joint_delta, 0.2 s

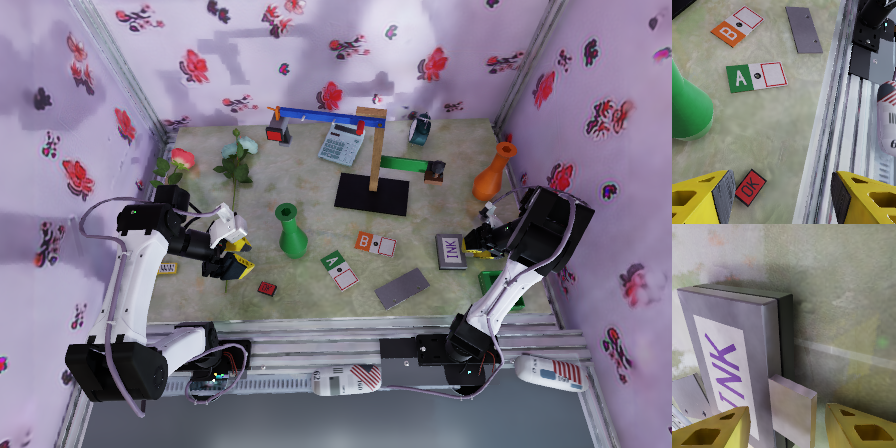R joints -35 113 68 -68 -31 -39, 254 -383 27, 1 61 -79, -5 -79 -61, 37. L joints -1 63 62 -85 50 68, 160 179 225, 5 -76 -65, -94 -25 22, 50. Camera -188 -22 942, 51 1 -86, -2 -100 -2

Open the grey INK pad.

R505501495513489505499 L500500500500500500499
